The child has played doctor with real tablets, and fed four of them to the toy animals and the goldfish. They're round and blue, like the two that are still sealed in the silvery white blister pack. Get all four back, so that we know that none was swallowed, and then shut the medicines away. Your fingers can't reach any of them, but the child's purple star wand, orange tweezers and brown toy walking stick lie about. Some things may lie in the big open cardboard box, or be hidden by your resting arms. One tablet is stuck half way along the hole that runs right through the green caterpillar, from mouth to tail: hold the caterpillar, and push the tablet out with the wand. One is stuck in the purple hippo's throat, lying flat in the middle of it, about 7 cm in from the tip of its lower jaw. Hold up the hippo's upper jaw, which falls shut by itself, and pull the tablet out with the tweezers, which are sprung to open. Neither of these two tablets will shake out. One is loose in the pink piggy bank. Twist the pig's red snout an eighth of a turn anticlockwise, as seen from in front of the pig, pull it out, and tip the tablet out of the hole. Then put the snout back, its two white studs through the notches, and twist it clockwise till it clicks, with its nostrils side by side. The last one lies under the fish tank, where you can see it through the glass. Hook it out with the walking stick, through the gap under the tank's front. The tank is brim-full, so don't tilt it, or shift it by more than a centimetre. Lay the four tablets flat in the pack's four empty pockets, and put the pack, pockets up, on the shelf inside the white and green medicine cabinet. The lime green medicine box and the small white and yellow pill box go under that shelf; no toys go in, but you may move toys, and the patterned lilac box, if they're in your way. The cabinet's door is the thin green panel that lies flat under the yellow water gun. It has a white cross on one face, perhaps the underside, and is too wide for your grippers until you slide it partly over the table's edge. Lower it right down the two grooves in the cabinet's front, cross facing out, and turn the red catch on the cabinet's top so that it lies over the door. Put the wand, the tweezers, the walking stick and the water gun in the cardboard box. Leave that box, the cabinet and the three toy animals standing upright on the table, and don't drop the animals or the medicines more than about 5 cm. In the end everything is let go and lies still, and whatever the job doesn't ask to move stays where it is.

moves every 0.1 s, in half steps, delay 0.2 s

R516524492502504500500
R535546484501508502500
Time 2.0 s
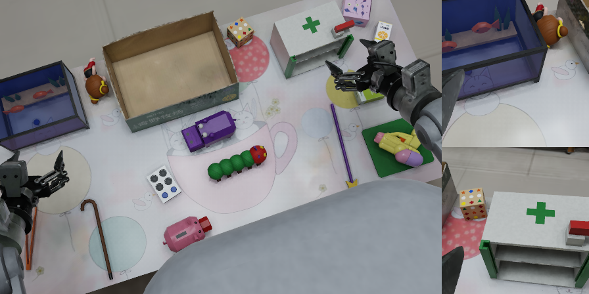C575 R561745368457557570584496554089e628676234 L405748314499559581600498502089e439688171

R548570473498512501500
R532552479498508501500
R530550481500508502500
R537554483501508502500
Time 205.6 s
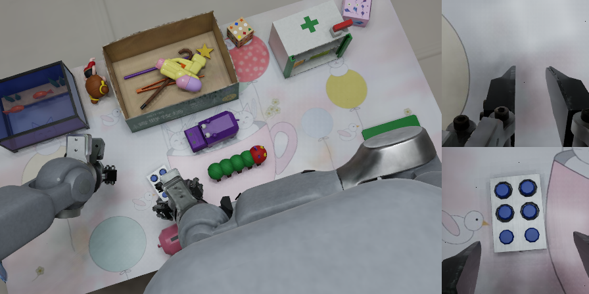C575 R468786298471588537581503558066e574697293 L430788310502596526600499497022e384654242

R500512484e496514474
R500512477e499512473
R500510482502502500500
R499506487
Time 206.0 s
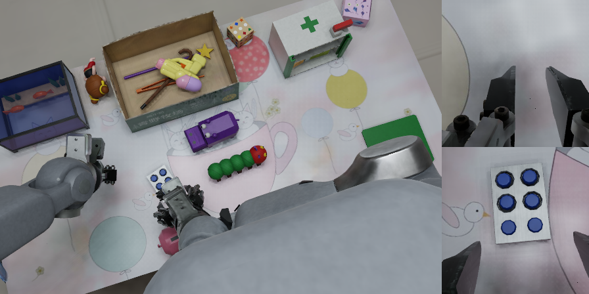C575 R468789295472587539582501557066e573699290 L430788310502596526600499497022e384654242

R499504489
R500502494 Le500494508
R497500495 Le500494508
R497500495
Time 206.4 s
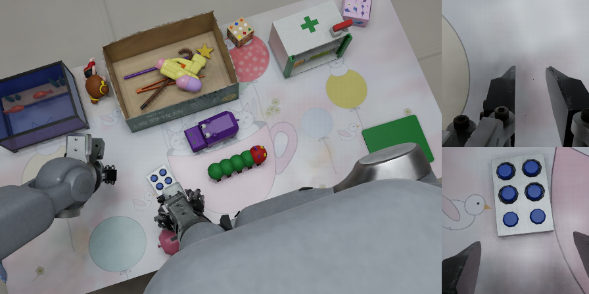C575 R468790294472587541583501556066e573699288 L431788310502596526600499497022e384653242

R497500495
R499500496
R499498496
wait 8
R494524507
R490548516
R492562525
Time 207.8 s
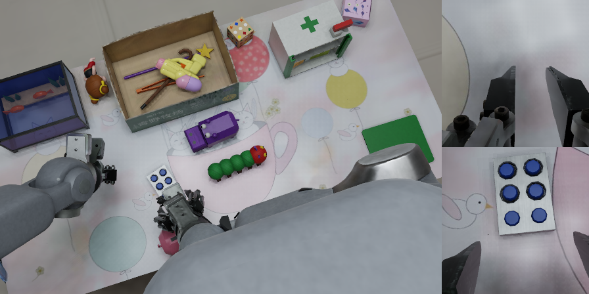C575 R468791293471587541582501557066e573700287 L430788310502596526600499497022e384653243

R494562525
R496538517
R497522512e493506488
R494516509e495506486
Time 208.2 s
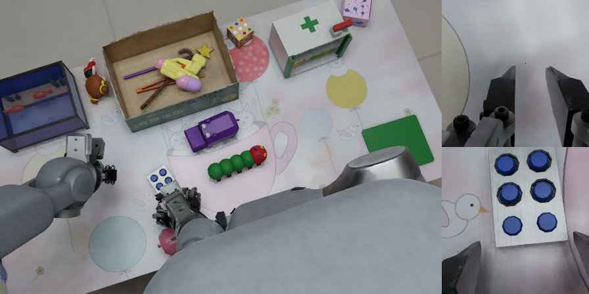C575 R466801296471587540582501557066e569700286 L430788310502596526600499497022e384653243

R499512506500502500460
R501506504500502500460
R499502504500502500460
R499502504500500500460
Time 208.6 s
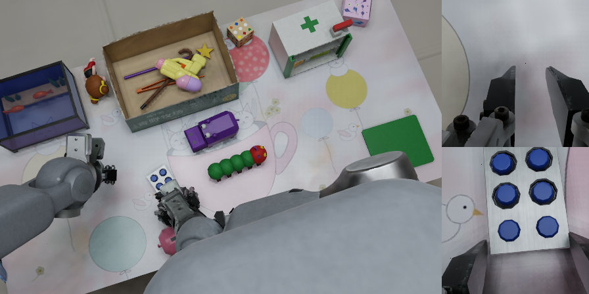C575 R465804297471587541582500557054e568701284 L430788310502596526600499497022e384653243

R500502502500500500460
R501500502500500500460
R501480502
R501462504
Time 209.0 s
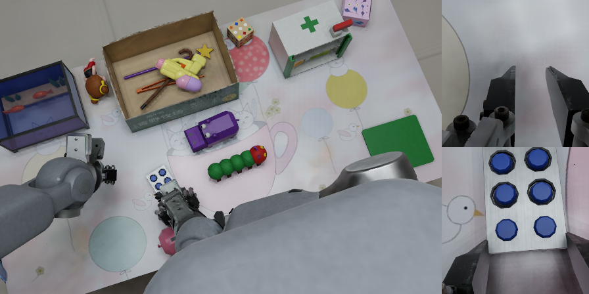C575 R465804297471587541582500557054e568701285 L430788310502596526600499497022e384653243

R497448505
R494444509
R494464509
R494484507
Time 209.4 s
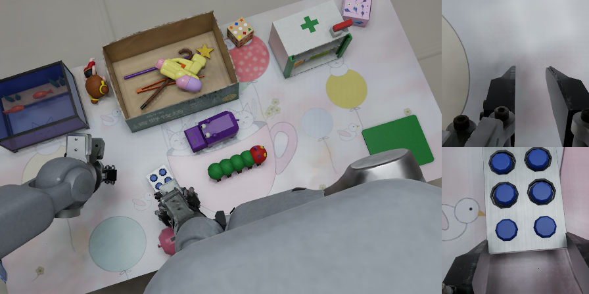C575 R466797297472587541582500557054e570701286 L430788310502596526600499497022e384653243

R500496508
R500496508
R498496508
R498498508
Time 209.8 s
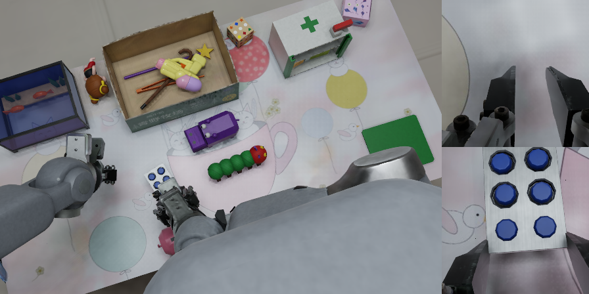C575 R466794297471587541582500557054e571700286 L430788310502596526600499497022e384653243

R498498508
R498498508
R498498508
R498498508
R499498506
R499498504
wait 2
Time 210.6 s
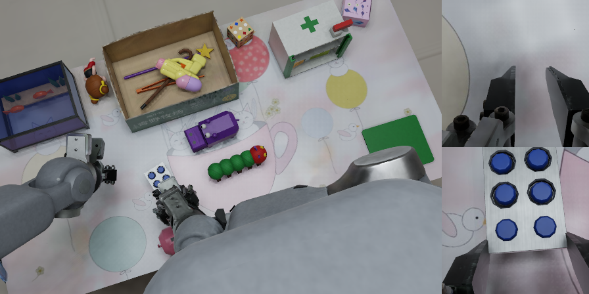C575 R465794297471587541582500557054e572700287 L430788310502596526600499497022e384653243

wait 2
R530474520500502500490
R561448538500504500490
R570448550
R562462542500504502490
R559472537e565480504
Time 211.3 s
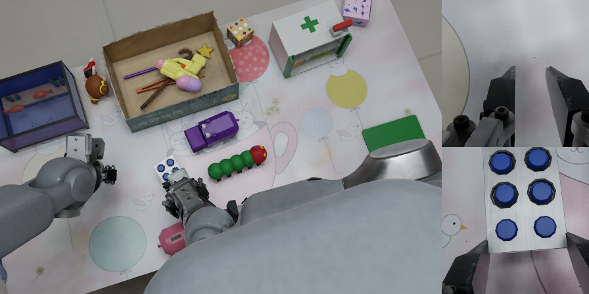C575 R473788302473587541583500555054e578698289 L430788310502596526600499497022e384653243

R535484523e542490496
R540488522500504500490
R548486524
R565484537500504500490
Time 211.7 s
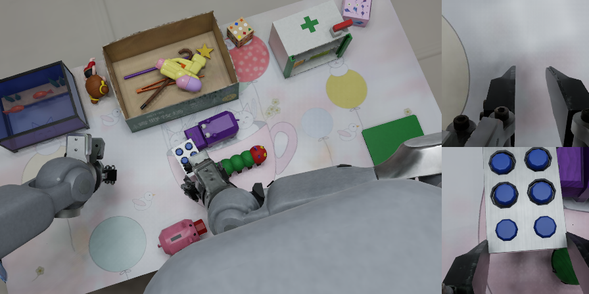C575 R483783310473587542584500554054e590693292 L430788310502596526600499497022e384653243

R541490525
R539490526
R547488528500502500490
R565486543502504499490e557470496
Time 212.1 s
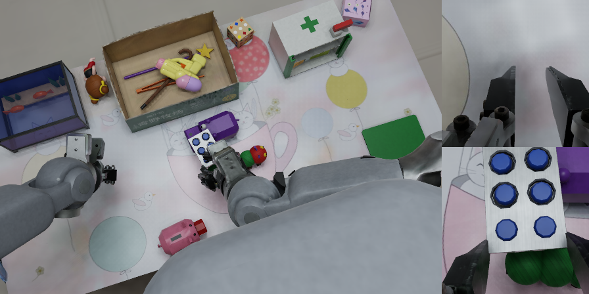C575 R492781315473587542585501552054e600688293 L430788310502596526600499497022e384653243

R539490526e537482493
R542494523500504500490
R549494525
R566492539500504500490
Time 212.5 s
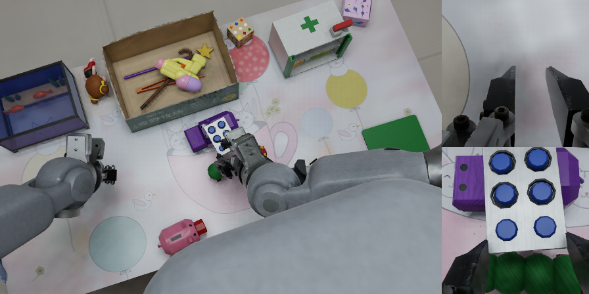C575 R502779321474587543586501550054e608683293 L430788310502596526600499497022e384653243

R543494525
R541494527
R548494531500502500490
R569494546500506498490e544464490
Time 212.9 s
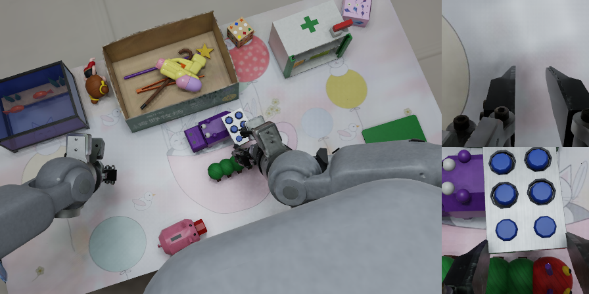C575 R511778327474587543587501549054e615677293 L430788310502596526600499497022e384653243

R540494529e528480488
R542498523
R549500525498502500490
R572500541
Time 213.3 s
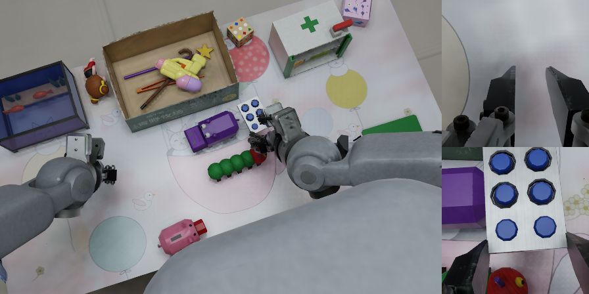C575 R520777333475587544588501547054e621672293 L430788310502596526600499497022e384653243

R545500528502504500490
R546500530
R552504530500502500490
R576506544499506496490
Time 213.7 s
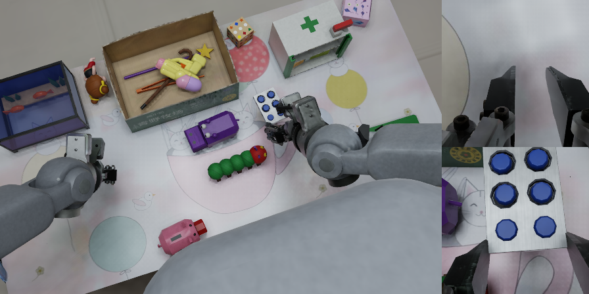C575 R530776339475586544589502546054e626666292 L430788310502596526600499497022e384653243

R548504529
R544502530e516486487
R551506533500502500490e520482484
R576510544500506498490
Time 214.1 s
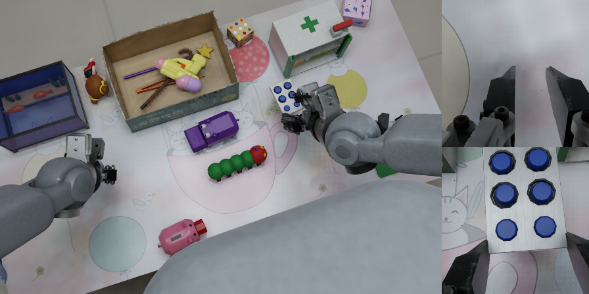C575 R539777345477587544590502544054e630661292 L430788310502596526600499497022e384653243

R551508525
R548510524
R553514528500502500490
R571516538500506498490
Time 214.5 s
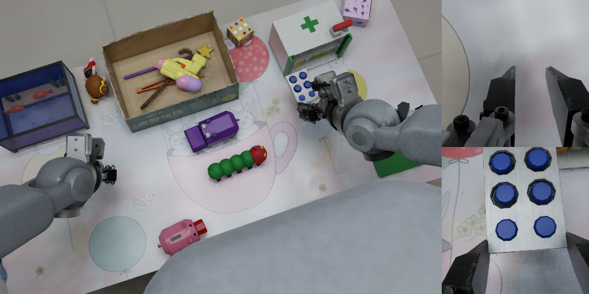C575 R548778351477587544591502542054e633657290 L430788310502596526600499497022e384653243

R551512527
R536516519
R529518517
R532518518
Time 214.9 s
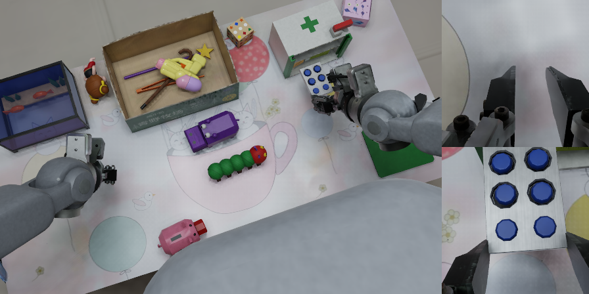C575 R558780357479587545592501540054e634655290 L430788310502596526600499497022e384653243

R525516515500502498490
R520514511
R514512510
R511510507
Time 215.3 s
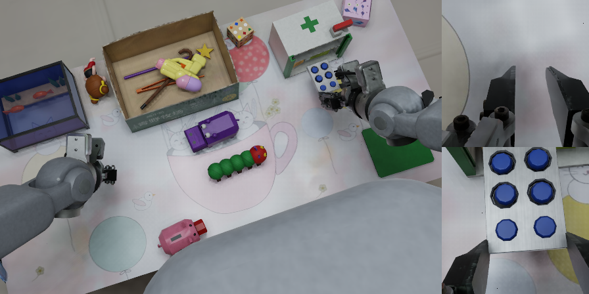C575 R563784360480587545592501539054e634655290 L430788310502596526600499497022e384653243

R513510507
R511510507
R513510507500502500490
R507506504
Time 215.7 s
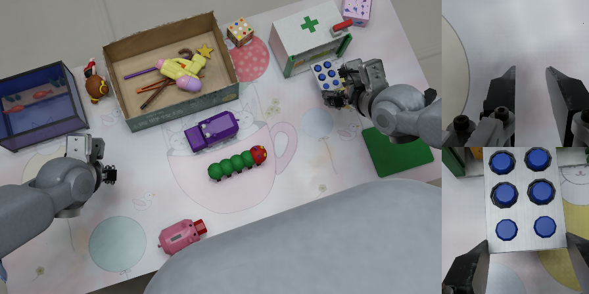C575 R565785361480587545592501539054e634656290 L430788310502596526600499497022e384653243

R502504499
R499502498
R499502498
R499502498
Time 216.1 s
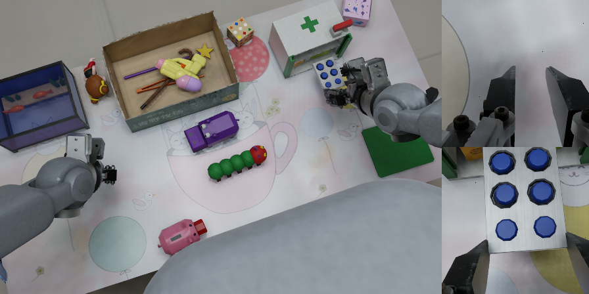C575 R566786362480587546592501538054e634656290 L430788310502596526600499497022e384653243

R499502498
R500502498
R500502498
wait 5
R493504519500498498490
R484504539501496496490
R475500558
R474496564
R475496566
R478496565
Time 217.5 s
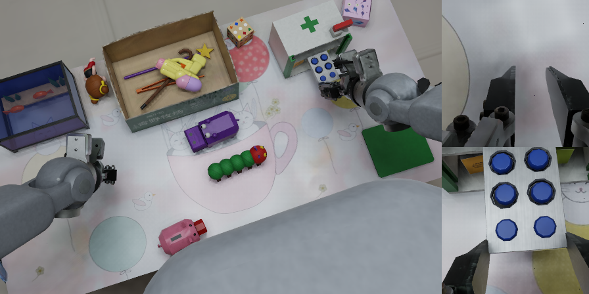C575 R563787368481587545592500540054e630659293 L430788310502596526600499497022e384653243

R485494544
R488496538
R489498536
R486496538
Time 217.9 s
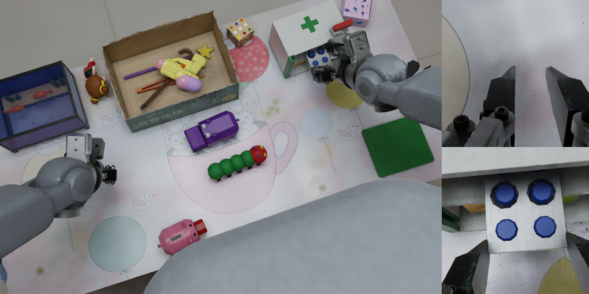C575 R559787377481587545592500540054e626663296 L430788310502596526600499497022e384653243

R491494527
R495496521
R495498519
R493498521
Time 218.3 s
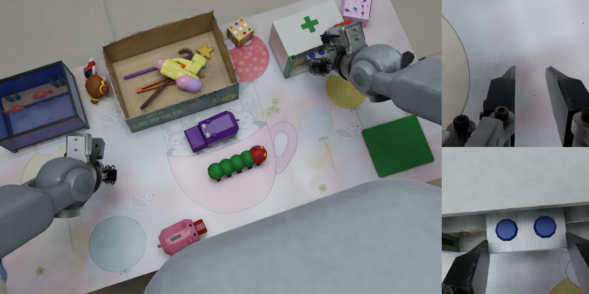C575 R557787382481587545592500540054e623665299 L430788310502596526600499497022e384653243

R493498521
R493498521
R496496516
R497498512
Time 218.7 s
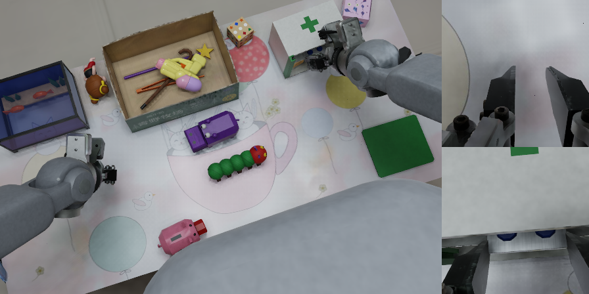C575 R556788385481587545592500540054e621666300 L430788310502596526600499497022e384653243

R498502510
R498502508500498500514
R499500504500498500508
R501498502500500500506
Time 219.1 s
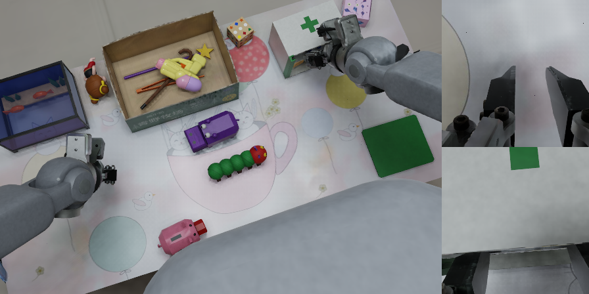C575 R555788387480587545592500540054e620667300 L430788310502596526600499497022e384653243

hold
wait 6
R512496476
R522492452
R534494432497500497500
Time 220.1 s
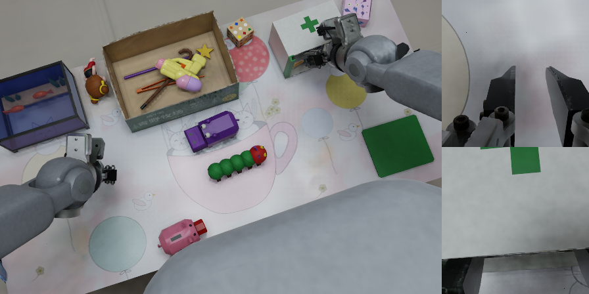C575 R556787387480587546592500540061e622665299 L430788310502596526600499497022e384653243

R536492429494500499500
R532490438494500499500
R546502448489502495500
R555512454483502494500
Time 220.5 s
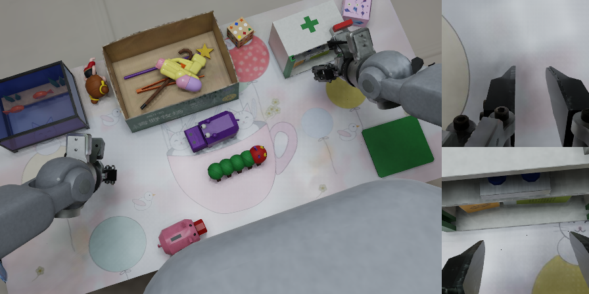C575 R562786376482588544592500540061e628661296 L430788310502596526600499497022e384653243

R564516458479504493500
R546512474487504495500
R545512476487502495507
R554514464483504494507
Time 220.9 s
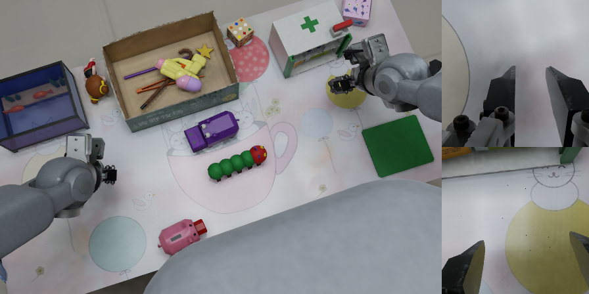C575 R572787367486593534593500538061e632656294 L430788310502596526600499497022e384653243

R571516464482506491505
R549512477487502495500
R548512475487502495500
R555512468483504494500
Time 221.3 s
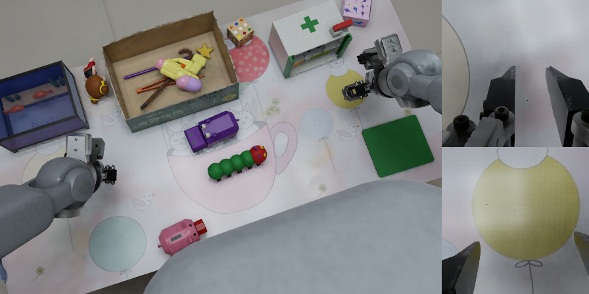C575 R583790360491597523594501535067e633654293 L430788310502596526600499497022e384653243

R566516465482504491500
R549512477487504495500
R538510481489504495500
R536508480489502495500e498484516
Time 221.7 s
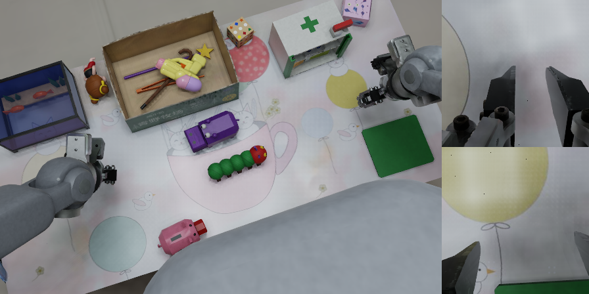C575 R593792355495599512594501533067e634652294 L430788310502596526600499497022e384653243

R533508482491502496500e497482520
R532506487493500496500
R525506490495502497500
R523504491495502497500
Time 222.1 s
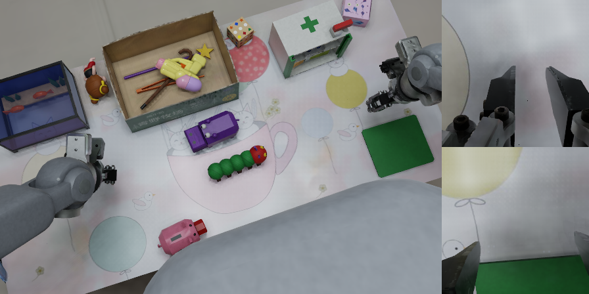C575 R598793351497600506595501531067e633650296 L430788310502596526600499497022e384653243

R519504490
R516504492496500499500e496488516
R517506490495500497500e493488519
R520504495495500497500
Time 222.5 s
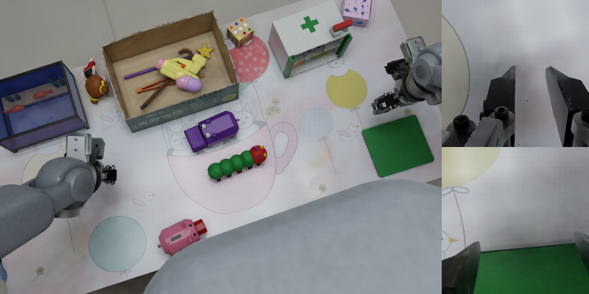C575 R601794349498600502595501530067e633650296 L430788310502596526600499497022e384653243

R511502497
R505502497
hold
hold
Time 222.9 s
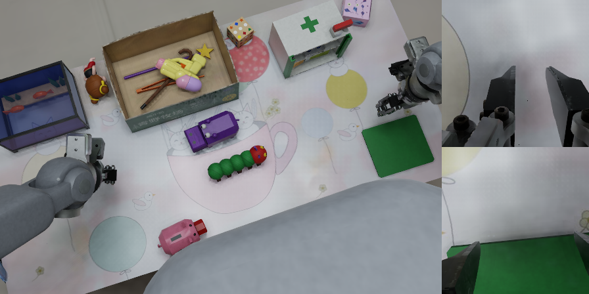C575 R603794348499600500595501530067e632649299 L430788310502596526600499497022e384653243

hold
R501528496
R501554496
R500558492
R502546490
R509524482
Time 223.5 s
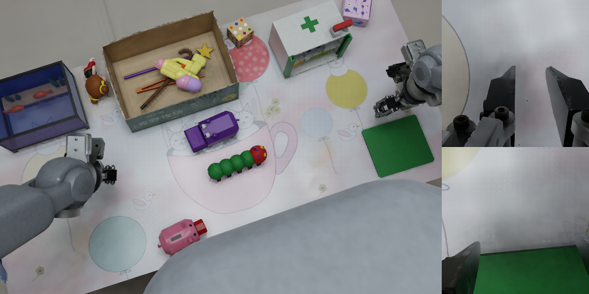C575 R603802348499600500595501530067e630652300 L430788310502596526600499497022e384653243

R512512470e503488505
R516504454e510478500
R519500449
R518500445
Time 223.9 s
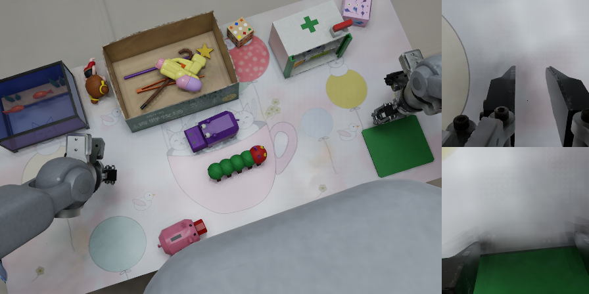C575 R604805345499600500595501530067e629653300 L430788310502596526600499497022e384653243

R516502444
R510504459
R509504463
R508502469
